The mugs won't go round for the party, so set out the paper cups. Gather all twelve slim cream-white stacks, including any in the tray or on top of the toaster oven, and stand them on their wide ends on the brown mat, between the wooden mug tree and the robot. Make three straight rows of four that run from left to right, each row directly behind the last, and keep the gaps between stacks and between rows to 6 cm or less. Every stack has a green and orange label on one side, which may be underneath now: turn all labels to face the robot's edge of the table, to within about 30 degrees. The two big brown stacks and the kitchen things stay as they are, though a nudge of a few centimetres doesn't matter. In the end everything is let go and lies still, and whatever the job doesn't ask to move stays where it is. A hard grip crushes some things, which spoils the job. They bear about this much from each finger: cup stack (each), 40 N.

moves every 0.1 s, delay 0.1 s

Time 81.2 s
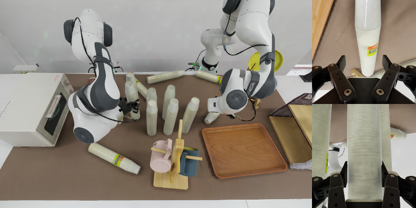C554 R475656371534549580408500539050e424600425 L598680373528584546434482573076e609574447

L488495500499495503500
R500498501 L488497500499496503500
R500498501 L491497500499497502500
R499498501 L494498500
R499499501 L496499500
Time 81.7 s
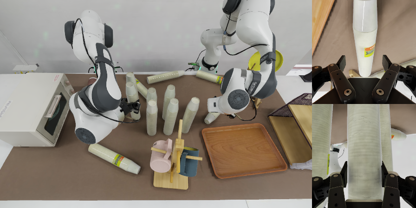C554 R475656371533550580408500539050e425600424 L596680372525585547432481571076e609574446

R499499501 L498499501
R500499501
R500499502
R500499502
R500499502
R500499502
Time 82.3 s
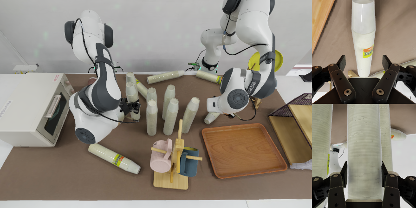C554 R475656371533550580408500539050e425600424 L595679372524585547432481571076e609574446

R500499502
hold
hold
hold
hold
